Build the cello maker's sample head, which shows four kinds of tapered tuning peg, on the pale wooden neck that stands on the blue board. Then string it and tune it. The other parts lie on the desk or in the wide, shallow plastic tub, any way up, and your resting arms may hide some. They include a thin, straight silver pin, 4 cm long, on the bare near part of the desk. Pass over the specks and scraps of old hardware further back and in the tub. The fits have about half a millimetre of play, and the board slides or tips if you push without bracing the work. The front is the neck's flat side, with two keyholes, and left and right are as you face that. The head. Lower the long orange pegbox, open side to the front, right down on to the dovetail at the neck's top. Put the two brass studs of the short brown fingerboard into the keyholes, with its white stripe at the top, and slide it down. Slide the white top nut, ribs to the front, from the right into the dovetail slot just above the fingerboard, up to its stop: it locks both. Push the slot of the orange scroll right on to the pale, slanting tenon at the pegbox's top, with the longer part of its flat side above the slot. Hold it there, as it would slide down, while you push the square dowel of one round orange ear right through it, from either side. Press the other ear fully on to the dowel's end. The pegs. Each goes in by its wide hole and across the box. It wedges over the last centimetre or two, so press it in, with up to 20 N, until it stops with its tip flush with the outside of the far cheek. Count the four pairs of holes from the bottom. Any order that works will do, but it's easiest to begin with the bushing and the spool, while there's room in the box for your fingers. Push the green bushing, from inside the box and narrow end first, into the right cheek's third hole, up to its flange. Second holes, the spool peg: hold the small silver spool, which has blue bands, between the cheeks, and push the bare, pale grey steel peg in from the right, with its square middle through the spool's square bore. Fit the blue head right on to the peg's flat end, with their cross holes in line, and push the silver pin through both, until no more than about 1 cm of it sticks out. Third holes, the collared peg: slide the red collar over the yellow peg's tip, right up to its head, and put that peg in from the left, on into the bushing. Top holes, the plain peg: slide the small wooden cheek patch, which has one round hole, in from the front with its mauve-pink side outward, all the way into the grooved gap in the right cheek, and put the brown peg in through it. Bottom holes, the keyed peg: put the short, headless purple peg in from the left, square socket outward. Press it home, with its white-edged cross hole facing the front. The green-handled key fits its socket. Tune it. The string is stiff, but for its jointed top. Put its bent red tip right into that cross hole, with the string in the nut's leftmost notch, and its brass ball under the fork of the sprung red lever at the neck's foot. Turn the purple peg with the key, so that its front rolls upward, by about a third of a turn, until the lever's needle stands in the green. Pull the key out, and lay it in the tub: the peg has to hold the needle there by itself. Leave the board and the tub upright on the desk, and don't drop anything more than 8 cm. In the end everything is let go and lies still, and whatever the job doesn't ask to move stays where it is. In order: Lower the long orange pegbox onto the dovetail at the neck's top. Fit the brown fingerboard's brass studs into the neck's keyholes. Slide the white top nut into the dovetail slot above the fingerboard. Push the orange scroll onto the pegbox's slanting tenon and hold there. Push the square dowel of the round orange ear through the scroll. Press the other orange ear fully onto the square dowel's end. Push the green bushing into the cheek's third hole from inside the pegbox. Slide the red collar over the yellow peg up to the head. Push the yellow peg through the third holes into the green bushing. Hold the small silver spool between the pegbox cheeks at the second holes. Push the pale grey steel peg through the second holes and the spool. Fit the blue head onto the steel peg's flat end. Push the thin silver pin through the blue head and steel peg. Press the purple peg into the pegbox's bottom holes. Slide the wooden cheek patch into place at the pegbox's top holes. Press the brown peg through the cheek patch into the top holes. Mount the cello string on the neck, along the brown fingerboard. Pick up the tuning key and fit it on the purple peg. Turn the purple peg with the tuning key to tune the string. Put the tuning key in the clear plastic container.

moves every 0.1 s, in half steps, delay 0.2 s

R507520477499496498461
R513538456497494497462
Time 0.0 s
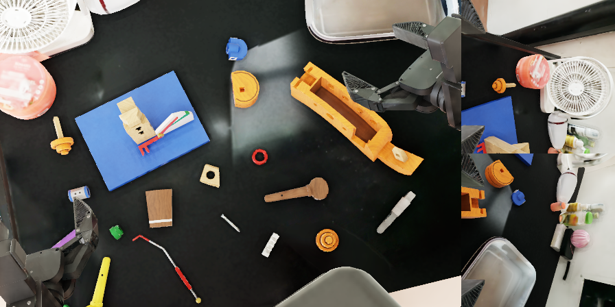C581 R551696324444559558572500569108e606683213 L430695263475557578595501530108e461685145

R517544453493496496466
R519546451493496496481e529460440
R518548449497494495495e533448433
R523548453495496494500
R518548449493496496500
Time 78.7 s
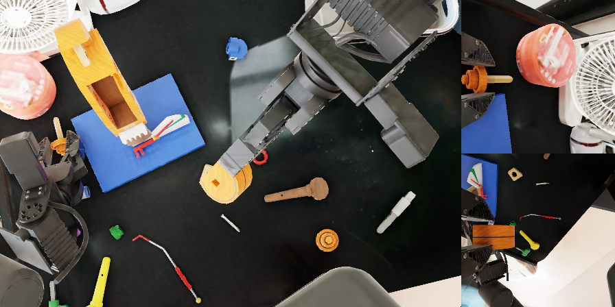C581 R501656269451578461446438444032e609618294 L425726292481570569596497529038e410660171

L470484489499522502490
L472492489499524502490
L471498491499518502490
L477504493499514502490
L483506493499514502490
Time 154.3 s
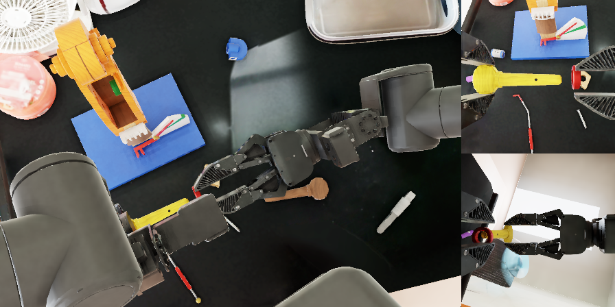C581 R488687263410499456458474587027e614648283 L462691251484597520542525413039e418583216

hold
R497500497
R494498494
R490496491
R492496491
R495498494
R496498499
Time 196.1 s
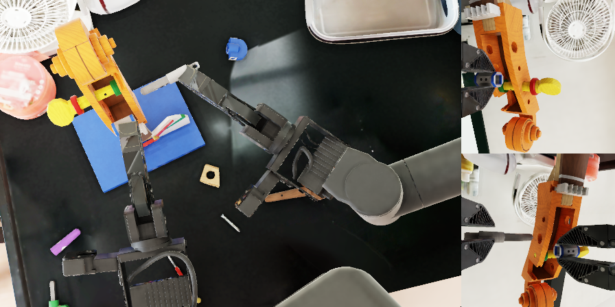C581 R483683308417482553507403478016e609661277 L464681289482476595511403477020e441684158

hold
L495502509499488502490
L489504515499476504490
L491506514498484501490
L495506511
L496502507
L498502506
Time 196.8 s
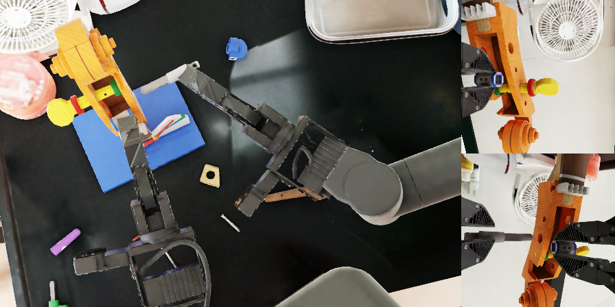C581 R483683309417482553507403478016e609661277 L463681291474476593515403479020e446687162

L499502504500502500490
L499502504501506498490
L497502503501508498490
L497500503501508498490
L499500504501508498490
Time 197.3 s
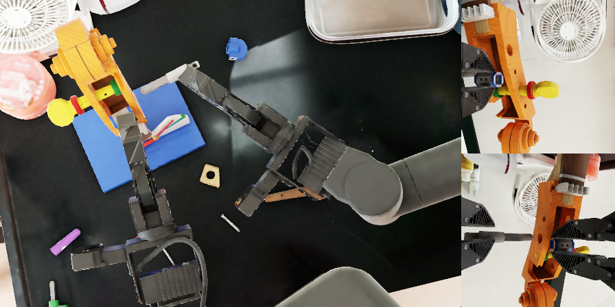C581 R483683309417482553507403478016e609661277 L462682292476476594514403478020e444686162

L499498504501508498490
L498498506501506498490
L495500509501506498490
L494500513
L493500515
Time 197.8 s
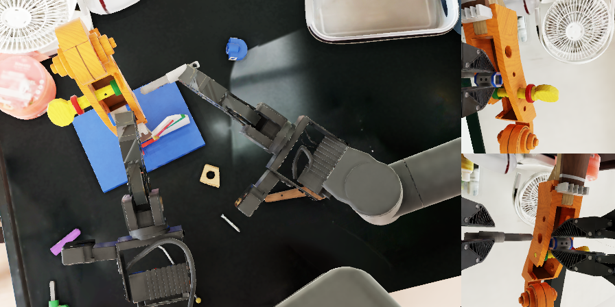C581 R483683309417482553507403478016e609661277 L462682293482476595511403477020e441685162

L493502515
L495502511
L495502511
L492502512
L495502511
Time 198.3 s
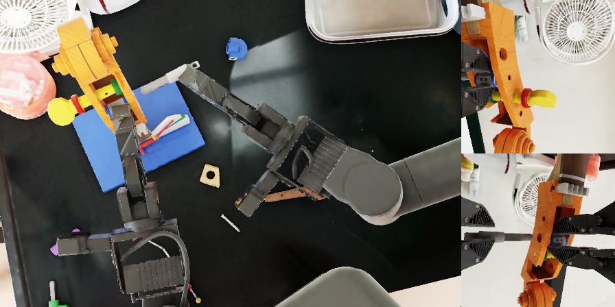C581 R483683309417482553507403478016e609661277 L461683296482475595511403477020e440684163

L496500505e507504498
hold
hold
hold
hold
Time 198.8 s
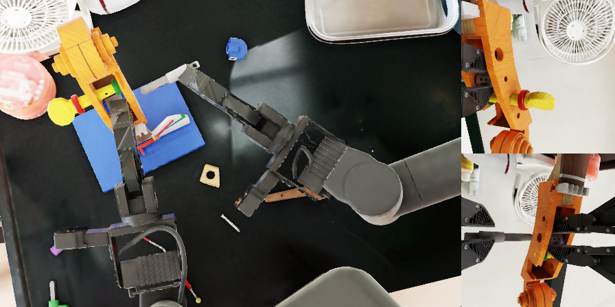C581 R483683309417482553507403478016e609661277 L460682298483475595511403477020e440685164

hold
R491500495501500502490
R482500490503502505490
R484504491
R486508491
R487506494499502502490
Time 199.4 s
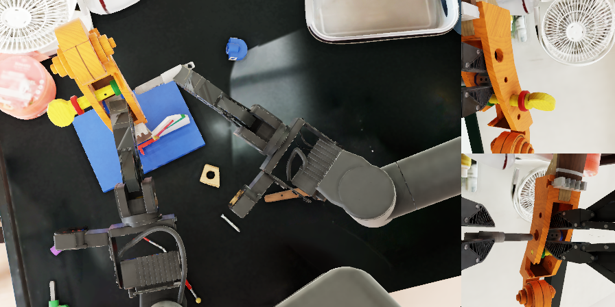C581 R480682307418479554509403476016e607663277 L460683298482475595511403477020e440685164

R490506493
R492506493
R493504496
R491504495
R491504495
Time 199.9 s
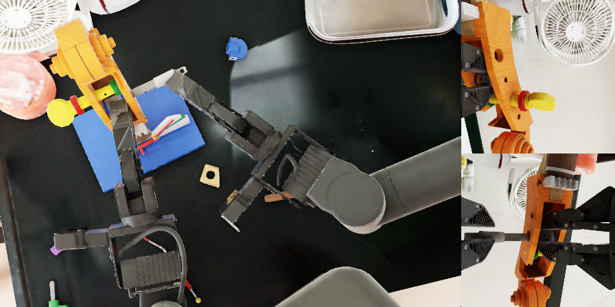C581 R478682306419478554510403476016e604666277 L460683298482475595511403477020e440685163

R491502495
R492502493
R494500494
R497500497
hold
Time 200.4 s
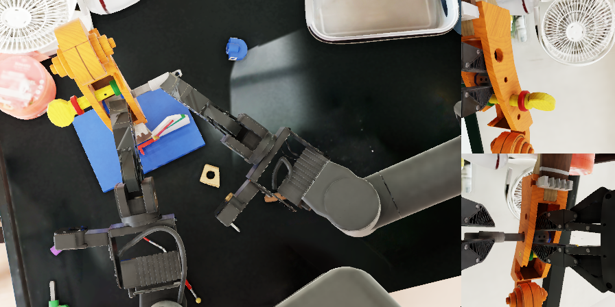C581 R476683305419479555510403477016e602667276 L460683298482475595511403477020e440685163

hold
L500500500500500500514
L500500500500500500506
hold
hold
hold
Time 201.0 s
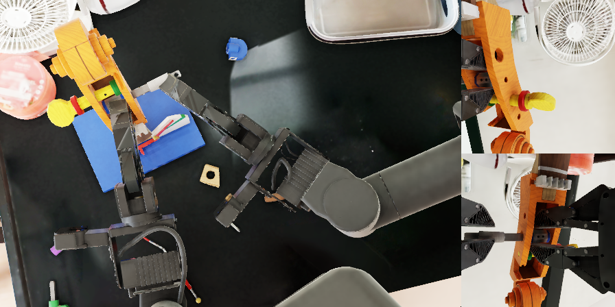C581 R476683305419478555510403476016e601667276 L460683298482475595511403477026e440685163

hold
R493502496
R487500494
R489500495
R490500497502502499490
R491500495
R489500495
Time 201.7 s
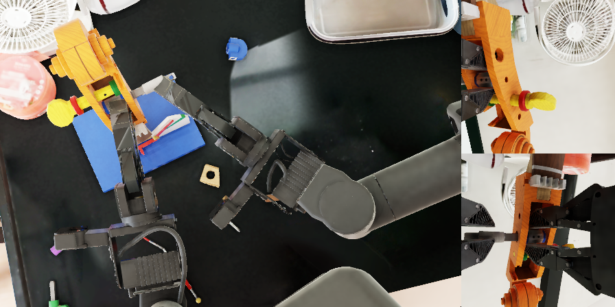C581 R474683304419478554510403476016e600668276 L460683298482475595511403477026e440685163

R491500495
R494500498
hold
hold
hold
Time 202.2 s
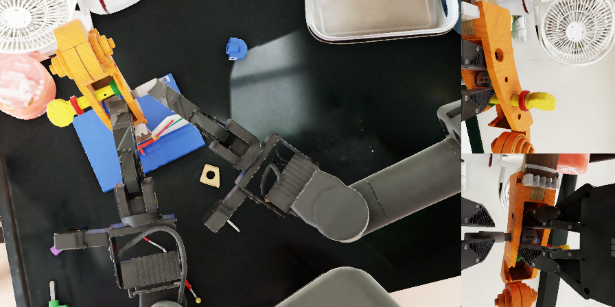C581 R472683303419478555509404475016e598669276 L460683298482475595511403477026e440684162

L505506478
L508512454
L507514442493504502500
L504508439491506503500
L487492440491506503500
L476486442489508501500
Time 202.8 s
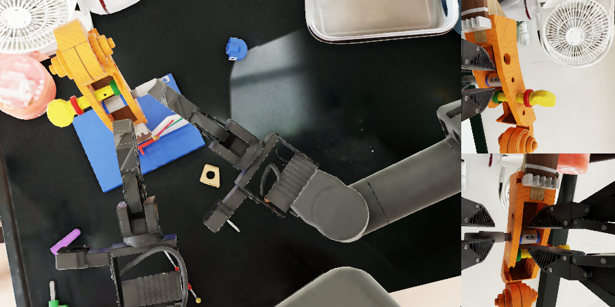C581 R472683303419478555509404475016e598669276 L461685289484477596511403479026e438682157

L455474455496504501500
L445468467e460446461
L451470477e470456468
L456474487504496499500
L464478493507496498500
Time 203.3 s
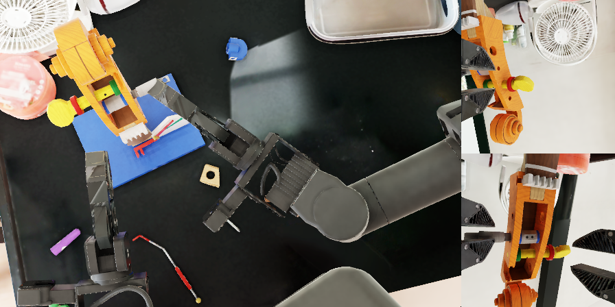C581 R472683303419478555509404475016e598669276 L451680277488482598512402483026e426669146

L468482496504496499500
L474484496504496499500
L478484497
L482490497502498499500
L484490497504498501500
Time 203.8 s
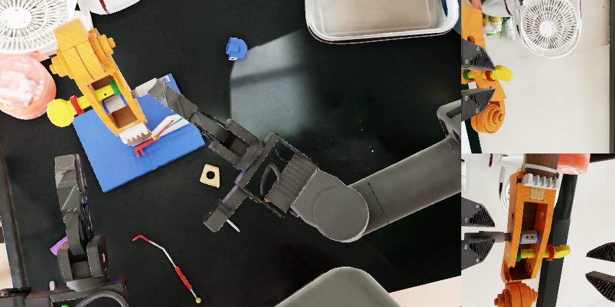C581 R472683303419478555509404475016e598669276 L444676276485478596511403480026e423665144

L486492498
L485492500502498501500
L485492500502498499500
L490492499
L496496499
